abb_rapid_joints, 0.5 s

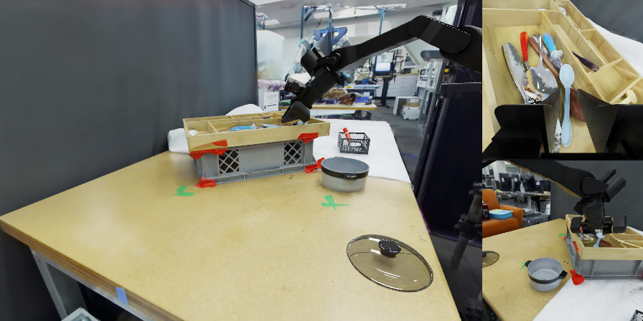R joints -16 141 125 -31 -20 -40, 623 -122 161, 71 16 -69, 43 -87 24, 27. Camera 234 578 298, 61 -72 -34, -77 -63 -3
MoveAbsJ [-16.4,140.8,124.6,-31.2,-20.4,-40.1], vmax, fine, tool0;
g_MoveTo 26.9;

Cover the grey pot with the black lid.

MoveAbsJ [-15.0,129.4,110.6,-29.8,-18.6,-39.3], vmax, fine, tool0;
g_MoveTo 27.9;
